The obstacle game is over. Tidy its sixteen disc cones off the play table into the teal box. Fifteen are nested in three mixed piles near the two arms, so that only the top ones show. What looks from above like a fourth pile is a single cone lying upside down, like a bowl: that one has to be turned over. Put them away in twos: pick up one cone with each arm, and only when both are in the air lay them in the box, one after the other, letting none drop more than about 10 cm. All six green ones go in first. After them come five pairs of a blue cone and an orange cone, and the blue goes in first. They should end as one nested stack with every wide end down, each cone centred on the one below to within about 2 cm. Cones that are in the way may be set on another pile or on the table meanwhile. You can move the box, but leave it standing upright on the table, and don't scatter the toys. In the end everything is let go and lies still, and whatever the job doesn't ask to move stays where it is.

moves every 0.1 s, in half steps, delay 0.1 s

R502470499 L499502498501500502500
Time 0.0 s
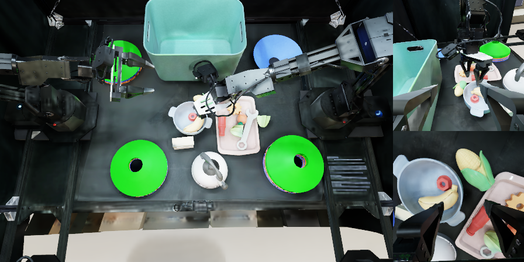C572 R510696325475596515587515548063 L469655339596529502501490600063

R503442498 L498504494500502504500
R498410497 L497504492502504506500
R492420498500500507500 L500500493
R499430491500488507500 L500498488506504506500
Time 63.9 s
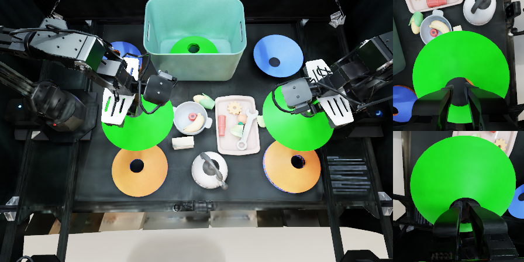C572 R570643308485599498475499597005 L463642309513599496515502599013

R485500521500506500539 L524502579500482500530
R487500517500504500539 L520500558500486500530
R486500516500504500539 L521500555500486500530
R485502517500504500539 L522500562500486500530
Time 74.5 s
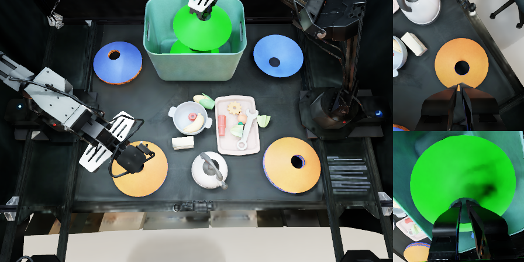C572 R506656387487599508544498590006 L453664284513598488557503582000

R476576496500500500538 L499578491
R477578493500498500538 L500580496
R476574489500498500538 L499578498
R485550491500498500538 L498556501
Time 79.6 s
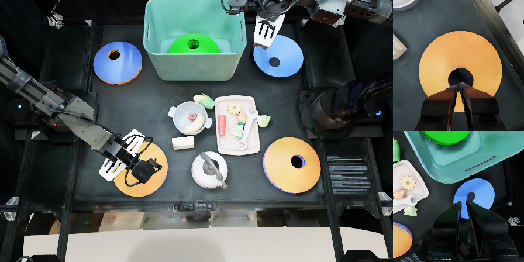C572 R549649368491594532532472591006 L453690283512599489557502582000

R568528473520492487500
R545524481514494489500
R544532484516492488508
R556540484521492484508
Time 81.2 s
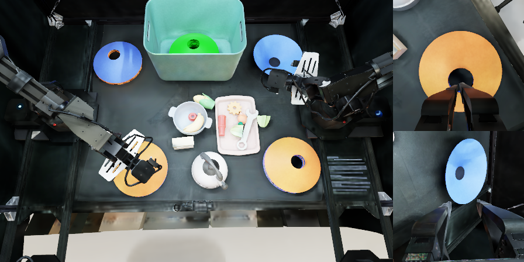C572 R581677357492569572507429570040 L453690283512599489557502582000

R509558511516494485500
R506548513513496487500
R506540513511496488500
R507534512511496488500
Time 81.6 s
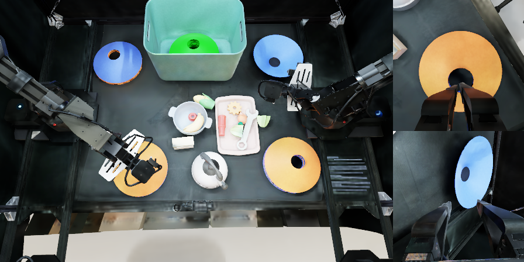C572 R582686358492565575503425566040 L453690283512599489557502582000

R506528510510498489500
R505524508510498489500
R506522510511498491500
R508522509510498489500
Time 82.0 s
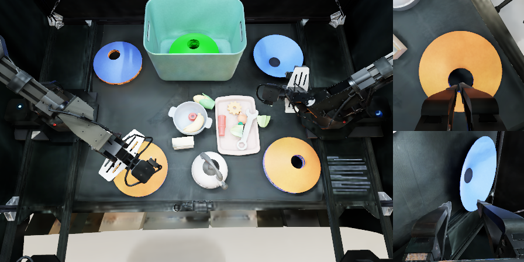C572 R582689358492564577502423564040 L453690283512599489557502582000

R508524509510498489500
R510518508508498490500
R510512508508498490500
R507508507508498490500
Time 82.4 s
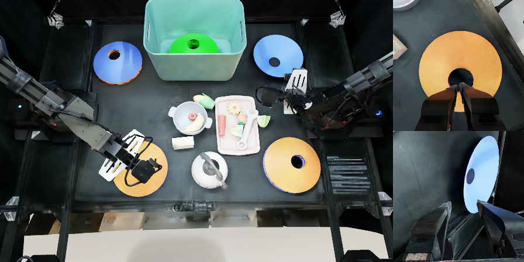C572 R582692359491563577501422563040 L453690283512599489557502582000

R507506507506498491500
R510506508506500491500
R510506508506500491500
R507504507506500494500
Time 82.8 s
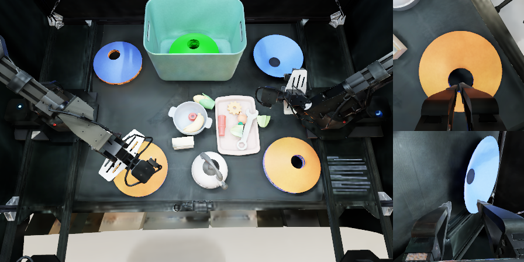C572 R582692359492562578500422562040 L453690283512599489557502582000

R505502504
hold
hold
hold
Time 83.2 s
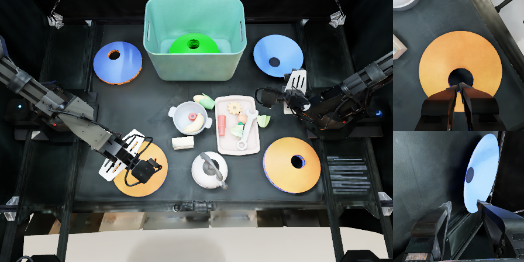C572 R583693360493561579498421561040 L453690283512599489557502582000

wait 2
R501512516
R501524532
R502532544
R503534546
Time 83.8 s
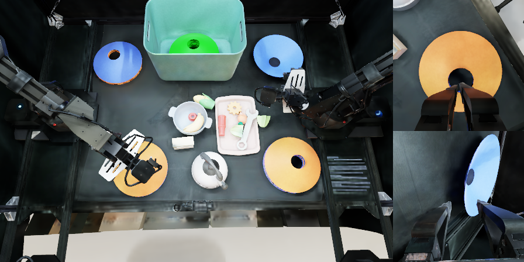C572 R582695363492560579498420560040 L453690283512599489557502582000

R501526535499502498490
R502516522499500498490
R501508509500500500465
R503504505500502500469
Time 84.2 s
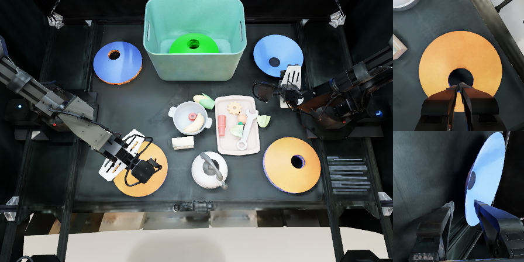C572 R582699368493560579498420560024 L453690283512599489557502582000

R502502503500502500484
R504502502
hold
R504502502
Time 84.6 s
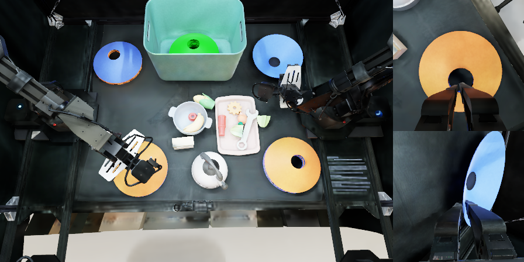C572 R582699368493560580498420560003 L453690283512599489557502582000

R503484501483502499498
R503464498467502497498
R498448497456504502498
R494444494454506506498
R488442496455510507498
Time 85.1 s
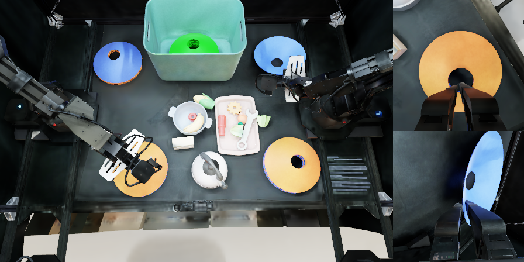C572 R584693369496574567493433574003 L453690283512599489557502582000

R483440496458514508499
R479444497463522509499
R477446498466528510499
R474450500468532509499
